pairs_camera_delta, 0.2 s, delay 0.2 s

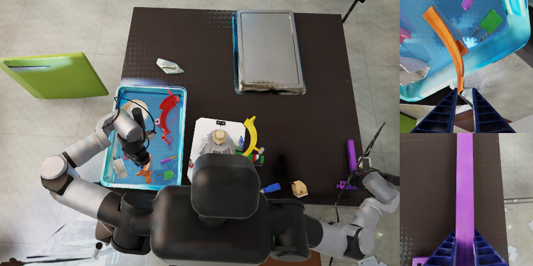R 726 206 1304, 17 -8 98, 98 3 -17, 22. L -253 143 1188, 5 59 81, 84 41 -36, 23. Camera 1341, -1 -35 -94

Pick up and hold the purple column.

R: position x=+0 y=+4 z=+15 rotation rx=+0.4 ry=-0.2 rz=+0.1 grip=+30 | L: grip=-1
